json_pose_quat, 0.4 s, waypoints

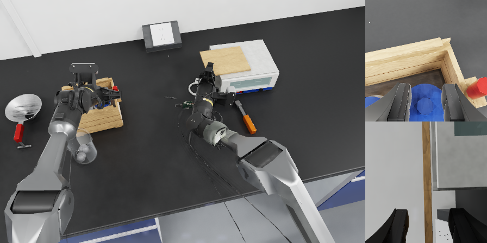R 645 -205 99, 92 -40 0, 0 -1 -100, 35. L 630 155 107, 70 -17 -70, -23 -97 0, 26. Camera 18 34 778, 55 -13 -82, -23 -97 0
{"right": {"position": [0.645, -0.205, 0.099], "rotation": [0.384, -0.390, 0.590, -0.594], "gripper": 0.035}, "left": {"position": [0.630, 0.155, 0.107], "rotation": [0.046, 0.914, -0.106, 0.388], "gripper": 0.026}}

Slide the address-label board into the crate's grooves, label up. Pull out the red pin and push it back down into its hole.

{"left": {"position": [0.593, 0.125, 0.161], "rotation": [0.066, 0.884, -0.126, 0.444], "gripper": 0.039}}
